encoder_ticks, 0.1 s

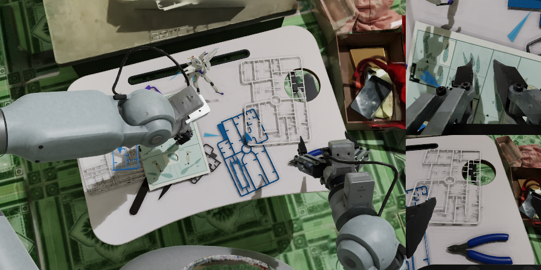R joints -80 36 16 138 61 -32 41, 413 -209 138, 79 12 -60, 16 -99 2, 92. L joints -35 -50 94 -108 -99 41 -21, 441 85 40, 23 -18 -96, -82 -56 -9, 21. Camera 124 25 1207, 25 2 -97, 7 -100 0
1134,2460,2229,3613,2740,1685,2511,92,1647,1475,3115,817,920,2511,1805,21

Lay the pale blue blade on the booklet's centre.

1134,2460,2229,3613,2740,1685,2511,92,1580,1403,3184,850,954,2521,1907,21
